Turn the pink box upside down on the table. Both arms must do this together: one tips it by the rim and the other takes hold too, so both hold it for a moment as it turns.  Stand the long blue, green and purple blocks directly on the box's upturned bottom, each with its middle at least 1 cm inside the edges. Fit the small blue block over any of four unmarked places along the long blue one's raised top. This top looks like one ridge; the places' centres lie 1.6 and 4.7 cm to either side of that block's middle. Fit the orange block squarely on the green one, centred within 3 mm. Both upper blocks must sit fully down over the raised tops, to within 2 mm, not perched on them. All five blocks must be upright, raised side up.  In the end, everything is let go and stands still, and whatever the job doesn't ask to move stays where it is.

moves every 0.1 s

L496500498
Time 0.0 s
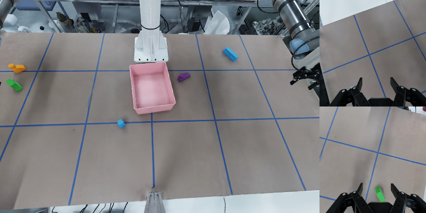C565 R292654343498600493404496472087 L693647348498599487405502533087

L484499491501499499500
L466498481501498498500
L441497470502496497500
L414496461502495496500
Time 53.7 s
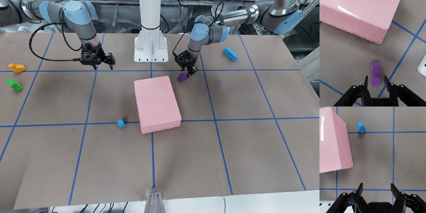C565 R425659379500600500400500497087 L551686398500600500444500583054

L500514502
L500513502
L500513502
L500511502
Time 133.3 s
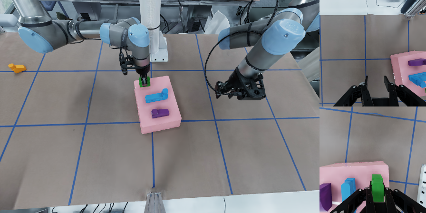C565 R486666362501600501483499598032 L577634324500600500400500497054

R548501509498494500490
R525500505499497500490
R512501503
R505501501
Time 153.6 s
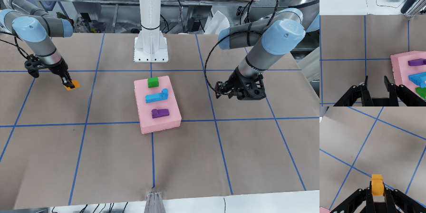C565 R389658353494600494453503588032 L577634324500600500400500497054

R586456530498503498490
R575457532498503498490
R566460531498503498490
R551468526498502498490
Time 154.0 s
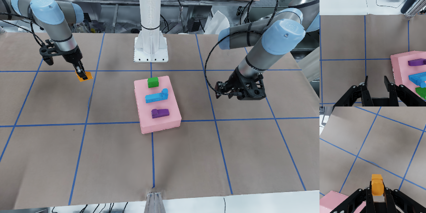C565 R408648360495600492455505589032 L577634324500600500400500497054

R534478519
R521487512
R512493506
R507497503
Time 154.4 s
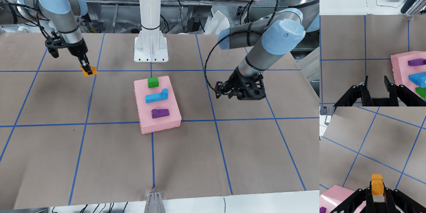C565 R414643363496600491456506590032 L577634324500600500400500497054

R504499502
R503500501
R502500501
hold
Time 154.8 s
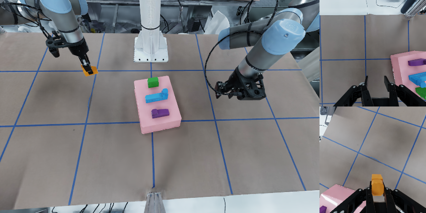C565 R415643363496600491456506590032 L577634324500600500400500497054

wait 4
R507503498501501500490
R529510493501503499490
R562520487502506498490
R600529484503509497490
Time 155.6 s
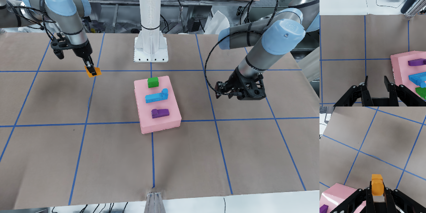C565 R421645362497600492458506591032 L577634324500600500400500497054

R637532486504512497490
R616525490504510497490
R635520497505511497490
R600512501504508498490
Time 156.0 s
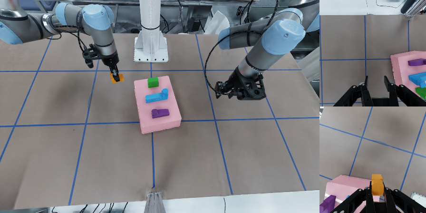C565 R451652359499600495466504594032 L577634324500600500400500497054

R617507507504509498490
R626501514504510498490
R602499513503508498490
R599495516503508498490
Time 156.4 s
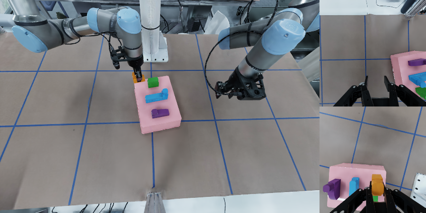C565 R479653361501600498473502596032 L577634324500600500400500497054

R577494515503506499490
R554495511502504499490
R534497508
R518498504
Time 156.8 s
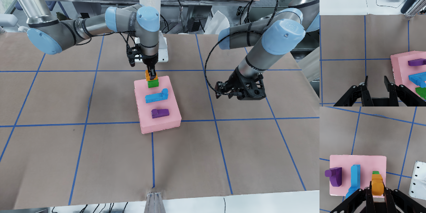C565 R493652363502600500477500597032 L577634324500600500400500497054

R509500502
R504500501
hold
hold
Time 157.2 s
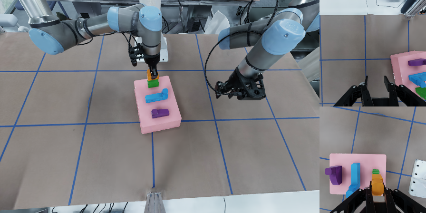C565 R495651364502600500478500597032 L577634324500600500400500497054

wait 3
R498503500
R498507500500501501490
R497510501
R496513501
R496513501
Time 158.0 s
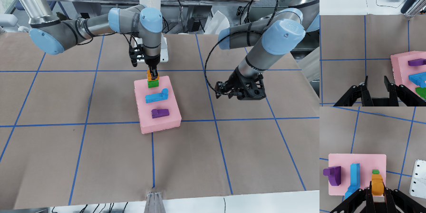C565 R495653364501600500478500598032 L577634324500600500400500497054

R497512501
R498511500
R498511500
R498510500
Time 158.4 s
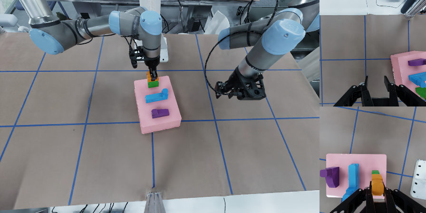C565 R495656364501600500478500598032 L577634324500600500400500497054

R498510500
R499510500
R499510500
R499511500
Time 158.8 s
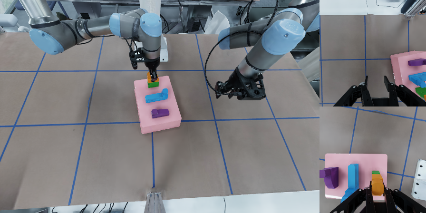C565 R495657364501600500478500598032 L577634324500600500400500497054

R498512501
R498511500
R498511500
R498509500
